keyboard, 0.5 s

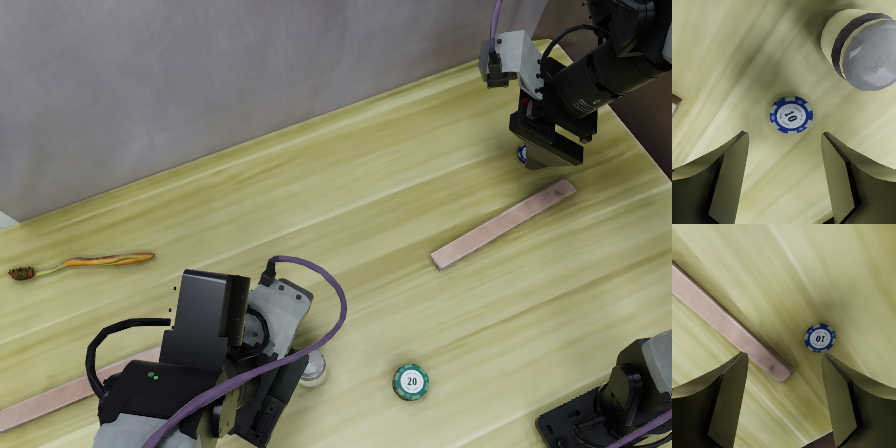R 252 600 406, -44 89 13, 22 -3 98, 60. L -104 661 99, 16 94 29, 88 0 -48, 60. Camera 702, 0 90 43, 100 0 0

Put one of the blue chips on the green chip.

R> d21 f28 w36 x1 L> x1
